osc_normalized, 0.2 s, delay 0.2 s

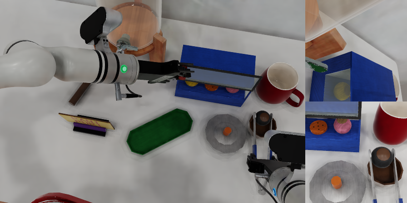R 295 -260 61, 50 -1 -87, 1 -100 2, 39. L 433 -51 169, 33 -74 -58, -4 -63 78, 15. Camera 115 -27 754, 39 5 -92, 12 -99 0

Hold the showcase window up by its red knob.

[0.001, -0.033, -0.004, 0.004, -0.027, 0.005, -0.11, 0.000, 0.000, 0.000, 0.000, 0.000, 0.000, 0.77]
